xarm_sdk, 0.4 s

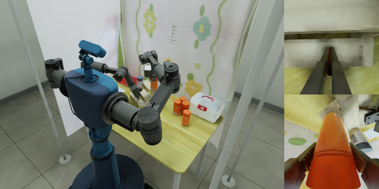R 522 -21 222, 42 28 -87, -56 83 -1, 49. L 445 69 55, 32 -15 -94, -44 -90 -1, 0. Camera -492 -752 940, 63 53 -56, 64 -77 0
right.set_servo_cartesian([522.3, -20.5, 222.3, -179.6, 29.9, -145.6])
right.set_gripper_position(616)
left.set_servo_cartesian([444.8, 68.8, 55.2, -179.5, -20.8, -26.1])
left.set_gripper_position(0)

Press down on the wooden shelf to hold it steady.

right.set_servo_cartesian([521.4, -18.6, 201.4, -179.3, 30.0, -145.4])
right.set_gripper_position(480)
